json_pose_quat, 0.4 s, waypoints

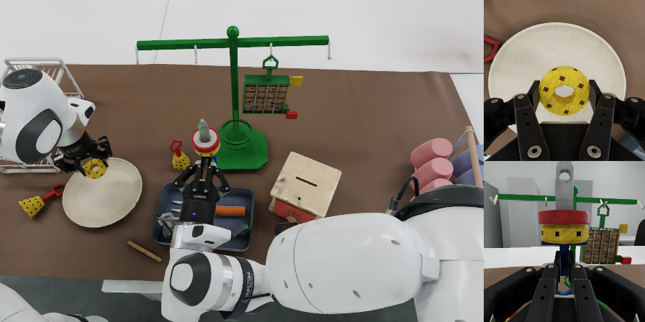R 381 93 231, 98 -9 18, -9 -100 0, 12. L 424 428 86, 1 0 -100, 50 -87 0, 59. Camera -14 -2 856, 52 2 -85, 3 -100 0
{"right": {"position": [0.381, 0.093, 0.231], "rotation": [0.036, 0.641, -0.027, 0.766], "gripper": 0.012}, "left": {"position": [0.424, 0.428, 0.086], "rotation": [0.001, -0.967, -0.257, -0.004], "gripper": 0.059}}

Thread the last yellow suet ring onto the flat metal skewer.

{"right": {"position": [0.381, 0.093, 0.232], "rotation": [0.035, 0.639, -0.027, 0.768], "gripper": 0.000}, "left": {"position": [0.415, 0.359, 0.178], "rotation": [-0.002, -0.948, -0.319, 0.002]}}
